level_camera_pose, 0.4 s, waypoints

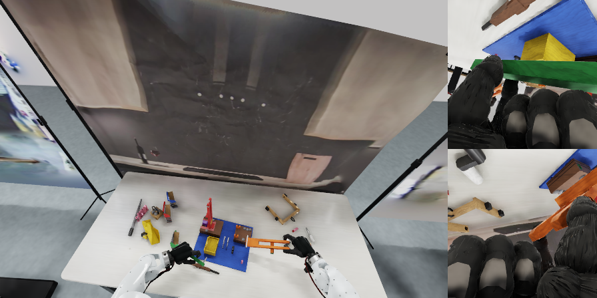R 336 1129 420, -82 54 17, -19 2 -98, 42, tips -12 -114 187, -14 -172 185, -4 -125 121, 9 -127 110, 20 -126 101. L -124 1170 362, 74 57 -35, 50 -13 86, 13, tips 7 128 182, 1 160 181, 1 125 124, 13 124 111, 23 124 101. Camera 1274, 1 71 71, 100 -1 0
R584782355418554517481502402042t500500500i500500500m500500500r500500500l500500500 L469793341574557465550487586013t500500500i500500500m500500500r500500500l500500500

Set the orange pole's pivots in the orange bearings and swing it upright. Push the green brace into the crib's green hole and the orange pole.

R576773366426565516480502402000 L485787343569558457564479574000
